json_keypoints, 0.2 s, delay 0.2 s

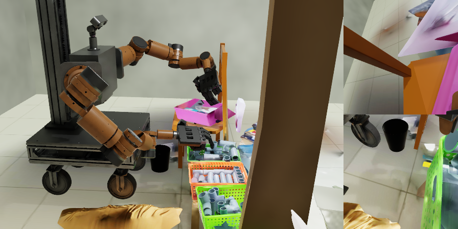R 499 -52 145, -13 58 -80, -89 29 36, 119, tips -95 -57 161, -155 -182 142, -131 -204 139, -37 -90 42, -19 -109 35. L 600 297 307, 29 45 -84, 63 -75 -19, 57, tips -96 73 150, -108 132 156, -83 149 151, -37 90 43, -18 109 35. Camera 568 -1835 973, -10 93 -34, 99 11 0
{"right": {"points": [515.3, -121.4, 241.0, 561.3, -71.9, 119.8, 437.6, -31.5, 169.4], "thumb": [-95.4, -57.1, 161.5], "index": [-155.0, -182.2, 141.7], "middle": [-131.1, -204.5, 139.2], "ring": [-37.3, -90.4, 42.5], "little": [-18.8, -109.0, 35.1]}, "left": {"points": [565.2, 242.4, 407.4, 624.6, 268.1, 299.3, 576.1, 325.9, 313.7], "thumb": [-96.1, 72.9, 150.1], "index": [-108.0, 132.3, 155.7], "middle": [-83.1, 148.6, 151.1], "ring": [-36.5, 90.1, 42.8], "little": [-18.4, 109.1, 34.9]}}

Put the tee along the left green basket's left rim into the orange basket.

{"right": {"points": [515.2, -121.2, 241.1, 561.1, -71.8, 120.1, 437.9, -31.6, 169.2], "thumb": [-95.3, -57.1, 161.5], "index": [-154.4, -181.7, 142.3], "middle": [-130.6, -204.0, 139.6], "ring": [-37.5, -90.5, 42.3], "little": [-18.8, -109.1, 35.2]}, "left": {"points": [564.8, 242.1, 420.0, 624.3, 268.2, 312.2, 576.0, 325.6, 326.4], "thumb": [-96.1, 73.0, 150.0], "index": [-108.1, 132.4, 155.9], "middle": [-82.9, 148.4, 151.1], "ring": [-36.6, 90.3, 43.0], "little": [-18.4, 109.2, 35.2]}}
